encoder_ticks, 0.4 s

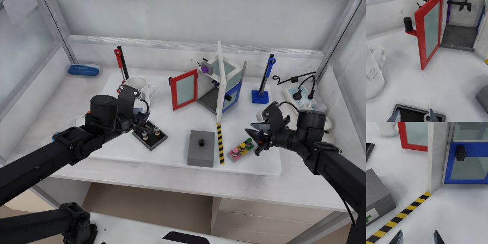R joints 5 82 47 0 -43 -28, 367 -156 111, 52 73 -43, 81 -58 0, 28. L joints -22 58 41 -8 -2 0, 332 180 164, 84 -30 -46, -34 -94 0, 25. Camera -110 -37 710, 61 13 -78, 18 -98 -2
2104,2979,2583,2044,1554,1734,28,1801,2703,2518,1952,2026,2051,25

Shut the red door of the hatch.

2104,2979,2583,2044,1554,1734,28,1983,2879,2691,1880,2374,2271,25
